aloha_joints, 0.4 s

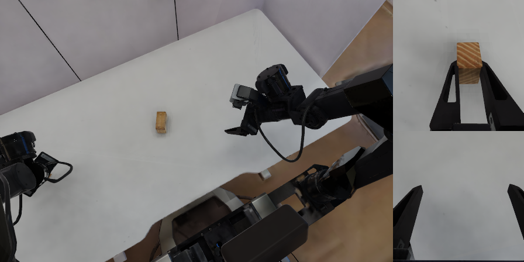R joints 16 95 -26 -18 18 -20, 285 -197 127, 50 45 -74, 67 -74 1, 90. L joints -3 125 -66 5 18 -32, 430 354 61, 40 27 -87, 53 -85 -2, 23. Camera 73 43 754, 33 -19 -92, -49 -87 0
[-0.059, 2.188, -1.143, 0.082, 0.307, -0.558, 0.24, 0.277, 1.662, -0.457, -0.310, 0.314, -0.353, 0.93]

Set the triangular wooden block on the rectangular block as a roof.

[-0.212, 2.114, -1.135, 0.111, 0.279, -0.490, 0.00, 0.277, 1.662, -0.457, -0.310, 0.314, -0.353, 0.94]
